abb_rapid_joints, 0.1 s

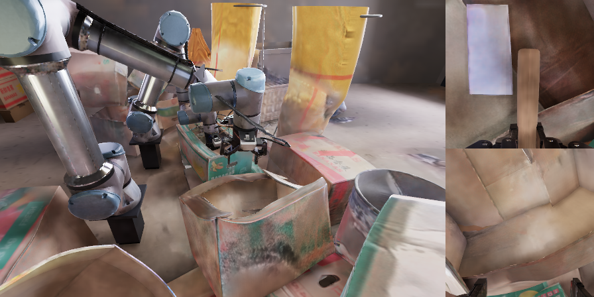R joints -81 -88 -120 -61 101 -75, 448 -260 361, 1 20 -98, -100 9 1, 88. L joints -81 -118 -147 -1 77 112, 374 116 104, 10 -22 -97, 97 -19 14, 21. Camera 328 -871 803, 7 85 -53, 100 -9 0
T_ROB_R: MoveAbsJ [-80.7,-87.5,-119.7,-60.6,100.8,-74.8], vmax, fine, tool0;
T_ROB_R: g_MoveTo 87.6;
T_ROB_L: MoveAbsJ [-80.7,-118.0,-147.4,-0.6,76.9,111.8], vmax, fine, tool0;
T_ROB_L: g_MoveTo 20.6;

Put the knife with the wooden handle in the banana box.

T_ROB_L: MoveAbsJ [-80.7,-117.9,-147.4,-0.6,76.9,111.8], vmax, fine, tool0;
T_ROB_L: g_MoveTo 14.6;
